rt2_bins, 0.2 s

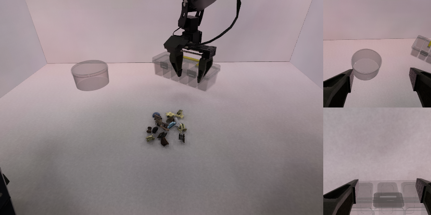R 466 -71 61, -2 -1 -100, 61 79 -2, 69. L 270 268 335, 90 -12 -42, -9 -99 9, 69. Camera -101 11 337, 81 1 -59, 1 -100 -1

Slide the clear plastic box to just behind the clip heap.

0 126 129 152 128 128 128 0 128 128 128 128 128 128 0
